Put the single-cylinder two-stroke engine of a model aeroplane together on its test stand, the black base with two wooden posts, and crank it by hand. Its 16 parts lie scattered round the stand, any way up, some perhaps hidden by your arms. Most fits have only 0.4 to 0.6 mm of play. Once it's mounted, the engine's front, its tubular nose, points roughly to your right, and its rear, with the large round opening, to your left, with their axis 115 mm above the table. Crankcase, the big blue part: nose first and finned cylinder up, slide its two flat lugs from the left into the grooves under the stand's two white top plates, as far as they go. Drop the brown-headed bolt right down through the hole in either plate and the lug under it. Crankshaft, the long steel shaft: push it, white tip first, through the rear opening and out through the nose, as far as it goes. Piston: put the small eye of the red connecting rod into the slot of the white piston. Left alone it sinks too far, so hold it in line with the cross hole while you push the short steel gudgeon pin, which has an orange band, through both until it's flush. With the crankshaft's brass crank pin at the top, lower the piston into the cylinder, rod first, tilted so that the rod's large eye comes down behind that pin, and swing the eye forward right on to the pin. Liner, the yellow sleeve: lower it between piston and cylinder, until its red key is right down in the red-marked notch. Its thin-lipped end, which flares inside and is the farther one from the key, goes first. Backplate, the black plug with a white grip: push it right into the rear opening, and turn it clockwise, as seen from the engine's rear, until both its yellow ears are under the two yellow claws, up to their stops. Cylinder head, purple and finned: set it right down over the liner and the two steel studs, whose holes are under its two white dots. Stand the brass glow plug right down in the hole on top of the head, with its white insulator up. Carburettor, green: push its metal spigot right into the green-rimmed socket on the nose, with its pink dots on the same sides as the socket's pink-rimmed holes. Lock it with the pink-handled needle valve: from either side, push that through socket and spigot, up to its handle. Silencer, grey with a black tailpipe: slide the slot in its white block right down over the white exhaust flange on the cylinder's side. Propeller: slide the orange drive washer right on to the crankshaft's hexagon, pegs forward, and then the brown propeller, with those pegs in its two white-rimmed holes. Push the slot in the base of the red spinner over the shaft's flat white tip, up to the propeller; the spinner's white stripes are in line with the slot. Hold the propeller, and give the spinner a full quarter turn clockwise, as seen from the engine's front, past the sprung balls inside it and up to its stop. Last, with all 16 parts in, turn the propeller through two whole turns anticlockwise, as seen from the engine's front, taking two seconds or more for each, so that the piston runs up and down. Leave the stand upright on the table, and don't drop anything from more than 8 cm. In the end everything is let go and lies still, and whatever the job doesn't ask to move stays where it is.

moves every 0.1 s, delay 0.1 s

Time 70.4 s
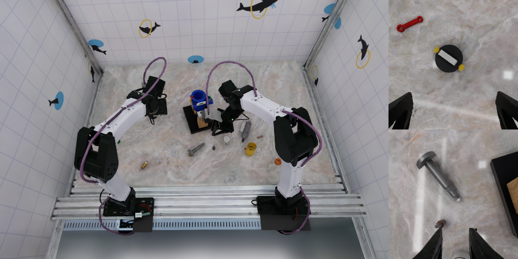C561 R511715364453587484496516599024 L446704395485585550599509513076

R514514484515512478500 L511482506501513491500
R511505501513510487500 L516481505503510493500
R509500510511508493500 L512480505504507494500
R506497515509506497500 L510480506504506495500
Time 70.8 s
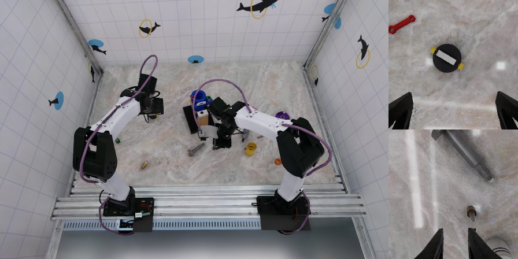C561 R514720354472596493503509600023 L446705395493588548600504506076

R505497512508504498500 L509480506504505495500
R504496511507503498500 L508482506504504496500
R503496510507503499500 L504487503503502497500
R502496508506502499500 L501492500
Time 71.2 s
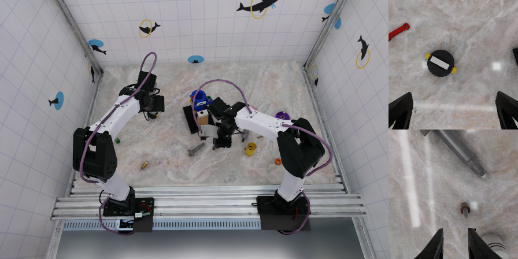C561 R514720355474597497506505600023 L448702397498587550600501502076

R501497505504502500500 L500494500
R500499503 L499496500
L498499501
hold
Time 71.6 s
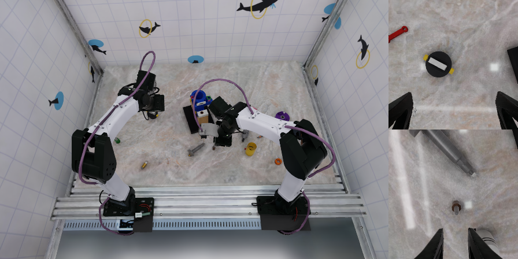C561 R515719357474597502508500600023 L448700397500586551600500501076

hold
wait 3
R497508501500496500500
R495514502500494500500
R494518503500492500500
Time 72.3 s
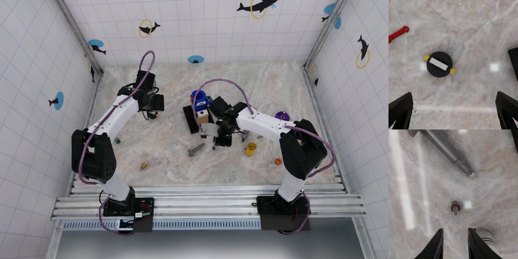C561 R515720358474597502508500600023 L448700397499586551600500501076

R494522503500491500500
R494523502499492500500
R495520500499493500500
R495517499498494500500
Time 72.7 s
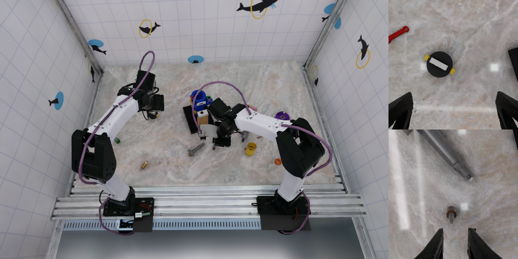C561 R514723359474596503503498600023 L448700397499586551600500501076

R496517498497495499500
R497519496496496499500
R497521495496496498500
R497518495496497499500
